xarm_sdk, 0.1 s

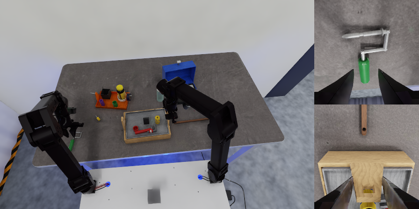R 303 -105 114, -2 6 -100, -100 -5 2, 40. L 254 428 49, -40 2 -92, -10 -99 2, 33. Camera -127 -16 881, 55 -4 -83, -8 -100 -1
right.set_servo_cartesian([302.6, -104.6, 114.3, 179.0, 3.7, -87.0])
right.set_gripper_position(390)
left.set_servo_cartesian([254.1, 428.2, 49.1, 178.7, 23.4, -6.5])
left.set_gripper_position(320)

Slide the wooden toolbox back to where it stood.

right.set_servo_cartesian([307.7, -118.6, 113.3, 180.2, 0.3, -86.9])
right.set_gripper_position(0)
left.set_servo_cartesian([253.6, 431.9, 50.2, 179.9, 23.8, -6.3])
left.set_gripper_position(334)
